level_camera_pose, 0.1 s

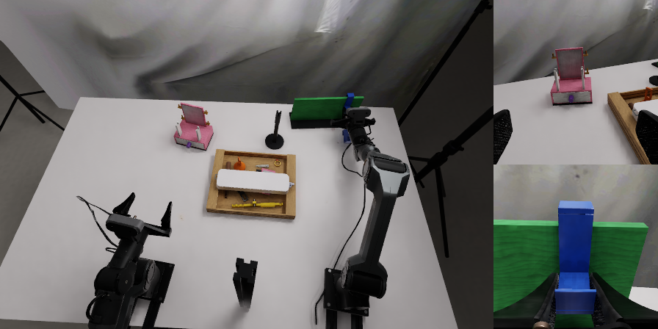R 402 841 745, -2 18 98, 100 -1 3, 23. L -264 716 300, 19 13 97, 97 11 -21, 100. Camera 930, 0 86 51, 100 0 0
R601710436498518598600499503023 L434679325519513597597511479100

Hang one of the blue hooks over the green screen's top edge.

R601712436497519598600499503000
